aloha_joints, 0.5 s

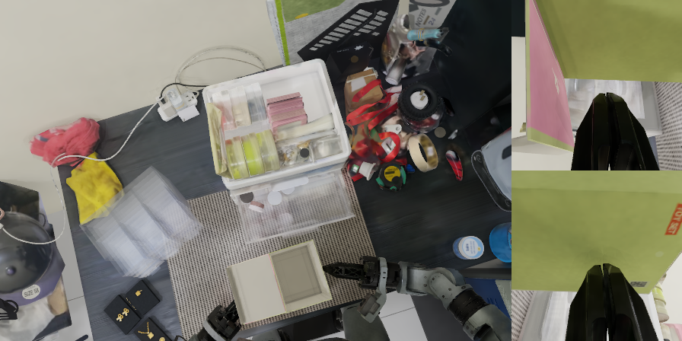R joints -3 -48 24 -1 -81 -38 -42, 171 -67 127, 36 93 -3, 0 3 100, 0. L joints 15 44 -4 -7 80 -46 39, 167 89 127, 54 -84 0, 0 0 -100, 0. Camera 196 25 1006, 22 -1 -97, -26 -96 -5
[0.262, 0.776, -0.070, -0.127, 1.399, -0.802, 0.682, 0.00, -0.055, -0.835, 0.426, -0.014, -1.422, -0.671, -0.737, 0.00]

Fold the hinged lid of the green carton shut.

[0.270, 0.784, -0.054, -0.144, 1.376, -0.808, 0.663, 0.00, -0.045, -0.831, 0.429, -0.032, -1.395, -0.655, -0.731, 0.00]
